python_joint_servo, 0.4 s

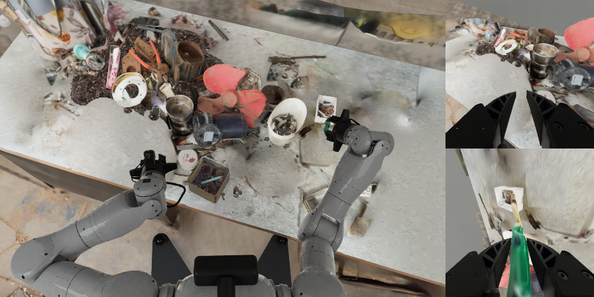R joints 132 73 -64 -72 114 22 -87, 604 -384 164, 65 22 -73, -76 16 -63, 28. L joints 38 -22 -29 -133 -113 15 78, 462 235 191, 76 14 -64, 18 -98 0, 29. Camera 4 10 1219, 43 -1 -90, 0 -100 1
right.servo_j([2.308, 1.271, -1.110, -1.265, 1.985, 0.381, -1.518])
right.gripper.move(0.028)
left.servo_j([0.671, -0.390, -0.506, -2.324, -1.979, 0.255, 1.353])
left.gripper.move(0.029)

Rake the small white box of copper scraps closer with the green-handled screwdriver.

right.servo_j([2.201, 1.179, -1.187, -1.374, 2.128, 0.319, -1.557])
right.gripper.move(0.000)
left.gripper.move(0.030)
